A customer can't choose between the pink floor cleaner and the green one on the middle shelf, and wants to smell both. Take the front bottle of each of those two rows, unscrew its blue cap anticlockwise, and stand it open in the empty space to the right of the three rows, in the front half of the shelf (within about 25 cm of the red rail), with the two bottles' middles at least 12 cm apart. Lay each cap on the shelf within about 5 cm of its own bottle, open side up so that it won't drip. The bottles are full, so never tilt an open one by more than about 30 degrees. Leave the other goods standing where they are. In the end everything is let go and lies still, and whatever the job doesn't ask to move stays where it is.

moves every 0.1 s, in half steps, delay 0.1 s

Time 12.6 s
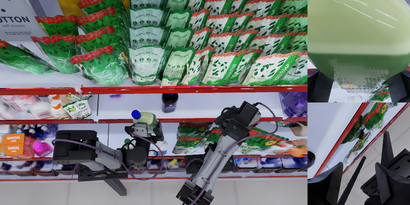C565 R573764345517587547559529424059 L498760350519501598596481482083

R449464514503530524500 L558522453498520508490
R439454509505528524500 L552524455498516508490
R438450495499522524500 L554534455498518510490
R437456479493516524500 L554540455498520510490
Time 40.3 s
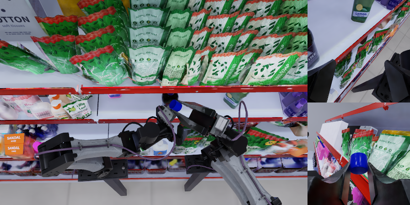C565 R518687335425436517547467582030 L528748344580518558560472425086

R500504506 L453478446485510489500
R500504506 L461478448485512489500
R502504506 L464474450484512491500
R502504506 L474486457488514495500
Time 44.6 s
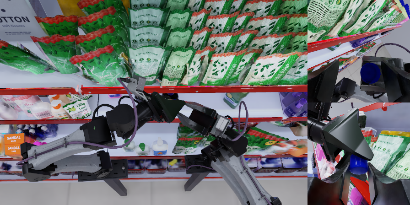C565 R518687335426435517548467581030 L518689342574502568550431448074

R498508504 L505484478502514494500
R498508504 L505484478502514494500
R498508504 L505484476502514494500
R498508504 L505484476502514494500
R498508504 L505484476502514494500
R498508504 L505484478502514494500
R496508504 L505484478502514494500
R498508504 L505484480502512494500
R498508504 L505486480502514494500
R498508504 L505486480502512494500
R496508504 L505486480502512494500
R496508504 L507488478502514496500
R498508504 L505488482502512496500
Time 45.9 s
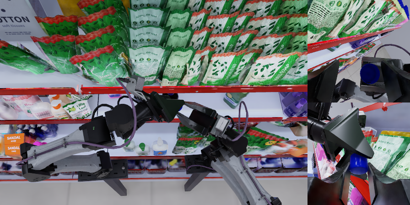C565 R518687335426435517548467582030 L518688342573501568550430448074

R498508506 L505488482502512496500
R498508506 L507488480502514496500
R498508504 L507488480502514496500
R498508504 L507488478502514496500
R498508504 L507488478502514496500
R498508504 L507488478502514496500
R498508504 L507490480502514496500
R498508504 L507488480502514496500
R496508504 L505490482502512496500
R498506502 L505490484502510496500
R498504502 L505492484502510496500
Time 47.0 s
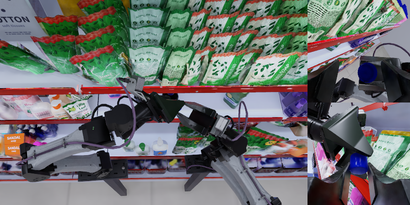C565 R518687335426435517547467582030 L518688341574501567548430447074

R498504504 L505492484502510496500
R498504504 L507494486502510498500
R500504504 L507496486502510498500
R500504504 L507496486502510498500
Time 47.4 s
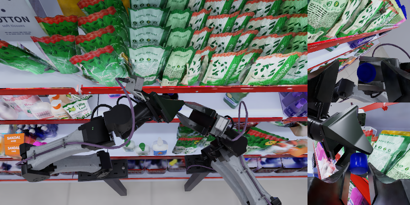C565 R518687335426435517547467582030 L518687341575500567547430447074

R498504504 L507496484502510498500
R498504502 L507496486502510498500
R498504502 L507498486502510498500
R498504504 L507498486502510500500
R498504504 L507498486500510500500
R500504504 L507498486500510500500
R498504504 L507498486500510500500
R498504504 L507498486502508500500
R498504504 L507498486502508500500
R500504504 L505500488500508500500
R500504504 L504500492500506500500
R498504502 L504500490500506500500
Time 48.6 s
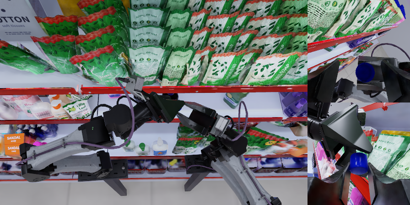C565 R518687335426435517547467582030 L518687341575500566547430447074

R498504502 L505500488500506500500
R498504502 L504500490502506500500
R500504504 L502500492
R498504504 L502500492
R498504504 L502500492
R498504502 L504500492
R498504504 L504500492
R498504504 L502500492500506500460
R500504504 L502500492500506500460
R500504504 L502500492500504500460
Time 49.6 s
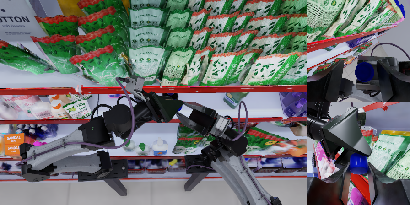C565 R518688335426435517547467582030 L518687340576500565546430446047

L502502494500504502464
L500504498500500502471
L498504500500500502472
L498504498500500502472
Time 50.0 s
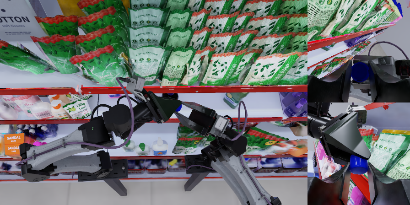C565 R518688335425436517547467582030 L519686339577499564545429445029

L498504500
L498504498
L498504500
L498504500
L498504500
L498504500
R500498498502500500524 L498504498
R502494496502500502524 L498504498
R506492490506498504521 L498504498
R511488483512498509500 L498504500
R523498481519504513500 L494514504500496506490
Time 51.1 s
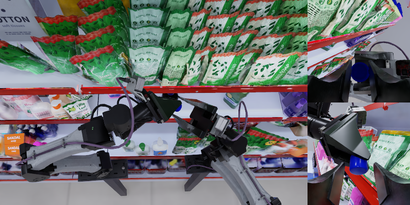C565 R518687335426435517548467581052 L519686339577499564545429445029

R527512479525506515500 L492526508497494512490
R529526489523512513500 L480510501504496508490
R525528489522512509500 L470492493508498504490
R517520487518508505500 L467510510516494507490
